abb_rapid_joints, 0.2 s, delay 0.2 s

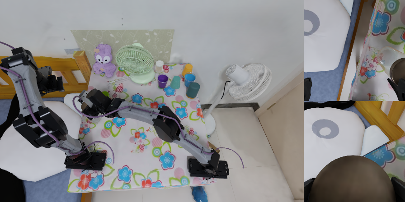R joints 69 147 130 -18 0 0, 249 334 135, 30 76 -57, 93 -37 0, 76. L joints 34 86 94 -85 3 13, 245 462 265, 22 8 -97, 35 -94 0, 89. Camera -175 -13 909, 53 1 -85, 6 -100 3
T_ROB_R: MoveAbsJ [68.9,146.9,129.9,-18.1,0.4,0.2], vmax, fine, tool0;
T_ROB_R: g_MoveTo 76.1;
T_ROB_L: MoveAbsJ [33.8,85.8,93.7,-85.1,3.4,13.0], vmax, fine, tool0;
T_ROB_L: g_MoveTo 88.7;

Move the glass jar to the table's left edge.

T_ROB_R: MoveAbsJ [69.2,146.9,128.8,-16.1,0.3,0.1], vmax, fine, tool0;
T_ROB_R: g_MoveTo 35.9;
T_ROB_L: g_MoveTo 89.2;
